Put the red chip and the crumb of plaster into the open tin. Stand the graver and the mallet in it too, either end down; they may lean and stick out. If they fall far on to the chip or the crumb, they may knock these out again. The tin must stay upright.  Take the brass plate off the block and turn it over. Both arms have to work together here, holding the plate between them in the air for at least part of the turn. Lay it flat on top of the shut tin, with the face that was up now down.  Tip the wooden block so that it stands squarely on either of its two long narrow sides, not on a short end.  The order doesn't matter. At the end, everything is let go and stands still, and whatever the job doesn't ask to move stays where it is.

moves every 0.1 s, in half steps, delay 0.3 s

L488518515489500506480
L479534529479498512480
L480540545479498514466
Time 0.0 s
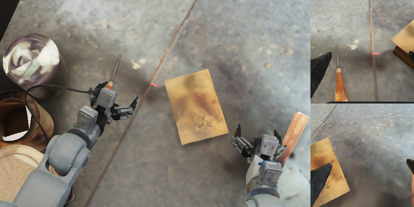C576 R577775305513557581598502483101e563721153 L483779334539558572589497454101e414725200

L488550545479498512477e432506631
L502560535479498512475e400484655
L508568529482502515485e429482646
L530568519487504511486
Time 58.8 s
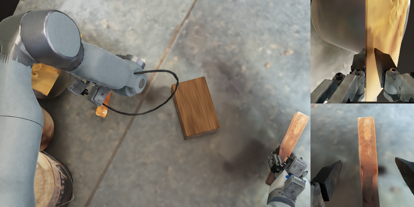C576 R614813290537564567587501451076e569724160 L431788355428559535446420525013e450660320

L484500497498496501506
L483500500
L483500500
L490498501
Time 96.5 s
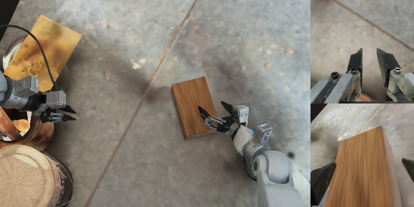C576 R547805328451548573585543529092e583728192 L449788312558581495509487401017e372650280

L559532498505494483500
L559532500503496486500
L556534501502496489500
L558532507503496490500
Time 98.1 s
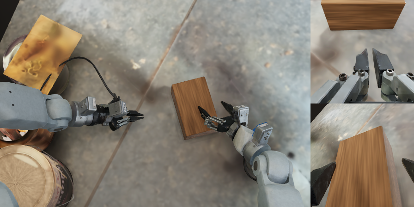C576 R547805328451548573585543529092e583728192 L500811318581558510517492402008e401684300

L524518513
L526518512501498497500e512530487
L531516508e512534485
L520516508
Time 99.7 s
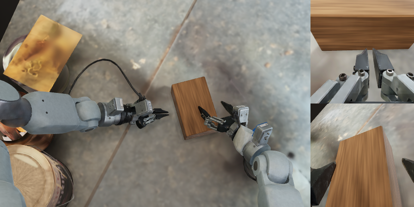C576 R547805328451548573585543529092e583728192 L518820323584553513520493402008e412700296

L497502503
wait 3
R497508503 L503510501
R494516506 L507518502
R490524508 L513524502
R491528510 L514528503
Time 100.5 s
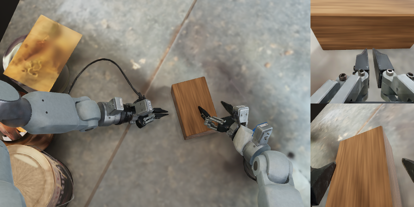C576 R547805328451548573586543529092e583728193 L517821323583554513520493402008e413701296

R491530510 L513532506501498497500e522536477
R491530510 L511532507e521538475
R490526508 L510528505
R492524507 L513520508
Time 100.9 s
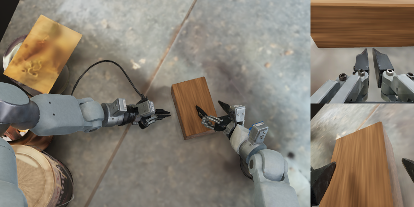C576 R545810330451548573585543529092e581730196 L520826323584553513520493402008e418706294

R484514502 L515512507
R475504494 L515508507
R469500492 L510502505
R466500489 L505500502e495506491
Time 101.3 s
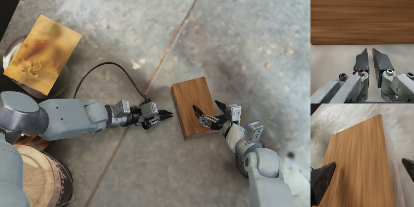C576 R543814332451548573586543528092e578731199 L522831324584553513520493402008e421711291

R472496487503496497494 Le490506491
R471490485504494494494
R476478485507490489483
R478466487509488484486
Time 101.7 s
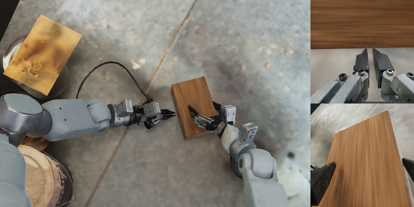C576 R540814331452548574586541529092e578731197 L524831325584553514521493402008e423712291

R473456490510486481478 L504496501
R464454489510484481485 L504496501
R458454490512482481480 L504496501
R454456489512482481486 L506496500
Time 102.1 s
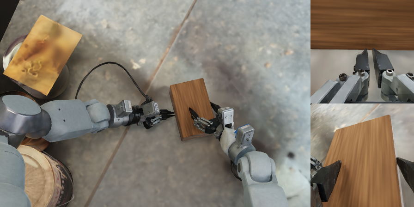C576 R540811328455552573589529535074e580730194 L523832325583553514521493402007e422712290

R451460488511484483484 L506496500
R448464487509486484489 L506496500e492506490
R448470487505486485488 L506494500e492506490
R450474486505486485492 L506494500
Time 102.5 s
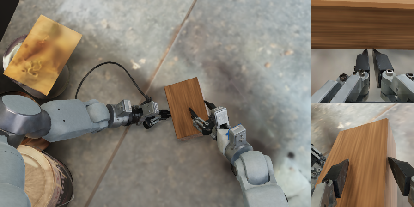C576 R536805327457554573589511544054e584728191 L523832325583554514521493402007e422712290

R455480486504488488491 L490494497
R457484488503490490494 L474494492
R459488487504488488493 L455496488
R457492486503488484500 L441502483
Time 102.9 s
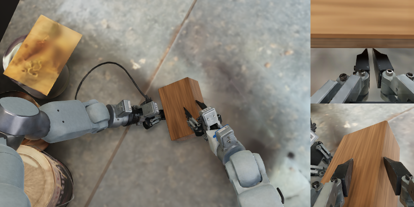C576 R530801325458556572586499551043e585727190 L522832325583553514521493402007e420712289

R454494485502488482500 L433504479500502506500
R449496482504488482500 L436500481498502507500e443486482
R446498481502486487495 L443492482495502517500e437470491
R447502483499486492495 L445486488494498524500
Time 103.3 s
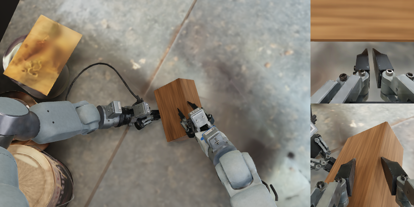C576 R524799324461559570582488556037e585727190 L512830323584553514521493402007e413709288

R467514510498486494521 L457468488494500524500
R479522537499486496524 L464464483492502526500
R491524541500490494536 L470452487494504519500
R490526527499490492522 L477436489498504511500
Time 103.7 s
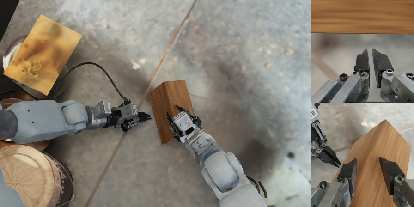C576 R512800321457561566575483564039e585728194 L501828321575565512523492403007e402701288

R479510506499494496513 L476432494500502506514
R471490496 L485428493501502502514
R476486494 L492452496501502502511
R480462492 L494448500503502501534e468476482
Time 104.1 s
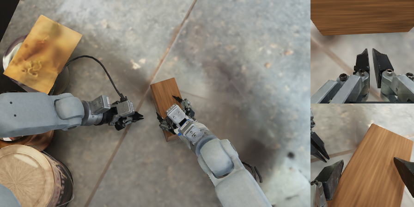C576 R509803327455563563570481569074e583729201 L495817319568573510523491403011e393691290

R485440493 L492434501503502501532e460468476
R496422499 L493442505502500499539
R512422504501502502500 L501458502502502499523
R521430505 L497472503501502502513
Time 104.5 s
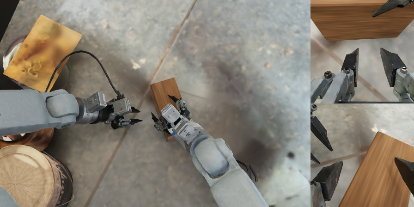C576 R506797326455564563570481569074e583729201 L493805318568573510523491403046e386684288

R518436508502504499500 L494484508
R516446509 L496494508
R516454509503502501500 L494500506
R515462507 L494500506
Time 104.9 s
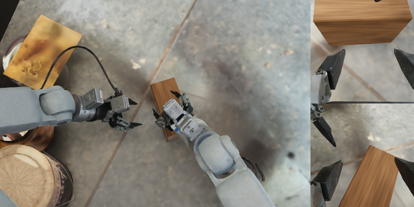C576 R509785326456564563571481568074e586727200 L494799317568572509522491403068e383680286

R512470504500502500500 L492500507
R508480504 L492500507
R506482504 L495502504
R508484504 L496502501
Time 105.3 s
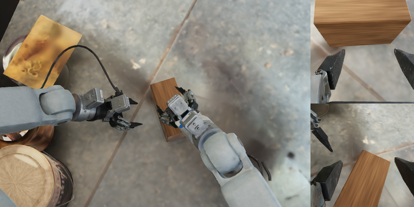C576 R511778327457564564572481567074e588726199 L494799318568573509523491403069e383680286

R508480506502502499500
R510480503
R508480504
R507486502
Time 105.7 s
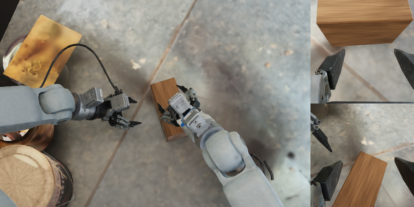C576 R512775327458564564572481566074e589726200 L494799318568573509522492403069e382680286

R503490501e512492504
R503494501e512494504
R503496501
hold
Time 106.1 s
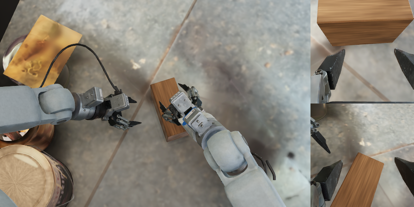C576 R513773328458563565573481566074e590725200 L493799318568573509522492403069e382680286

hold
hold
hold
hold
hold
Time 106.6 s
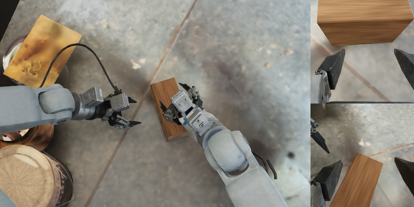C576 R514773328458563565573481566074e591725200 L493799318568573509522492403069e382680286

hold
hold
hold
hold
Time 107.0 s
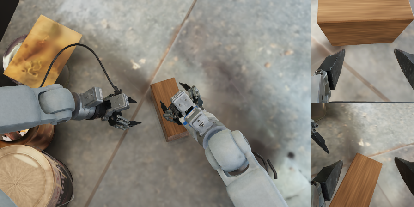C576 R514772328458563565573481566074e591725200 L493799318568573509522492403069e382680286

hold
hold
hold
hold
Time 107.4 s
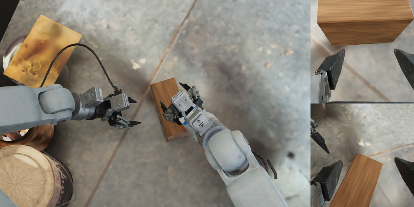C576 R514772328458563565573481566074e591724200 L493799318568573509522492403069e382680286

done
